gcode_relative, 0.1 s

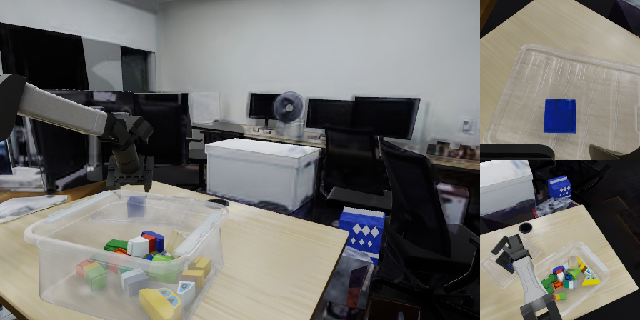R 538 143 89, 46 48 -75, 72 -69 0, 73. Camera 75 -589 401, 79 57 -23, 60 -80 3

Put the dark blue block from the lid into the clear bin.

G91 G1 X4.3 Y3.4 Z-6.0 A-0.1 B0.0 C-0.2 S73.3
